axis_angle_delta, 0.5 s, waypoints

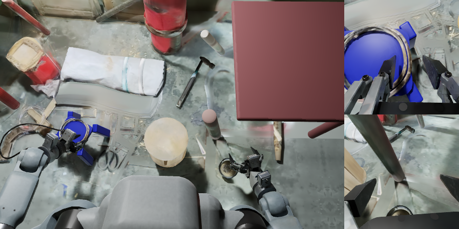R 296 -314 232, 78 26 -57, 31 -95 -2, 101. L 346 400 196, 48 -33 -82, -50 -87 6, 43. Camera 61 -36 1499, 30 2 -95, 2 -100 -1

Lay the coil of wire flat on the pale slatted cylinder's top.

left position: 0.1 0.1 -2.4; rotation: 0.47 -0.88 0.00 0.3; gripper: 4.2
